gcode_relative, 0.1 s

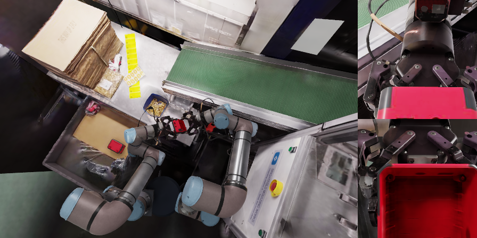R 502 -24 1007, -28 86 -42, 95 31 0, 76. L 499 -12 1038, 32 -83 -46, -93 -36 2, 80. Camera 274 -37 2114, 24 2 -97, 6 -100 -1

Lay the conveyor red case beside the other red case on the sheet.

T1 G91 G1 X0.0 Y0.0 Z0.0 A0.0 B0.0 C0.0 S87.6
T2 G91 G1 X0.0 Y0.0 Z0.0 A0.0 B0.0 C0.0 S39.1
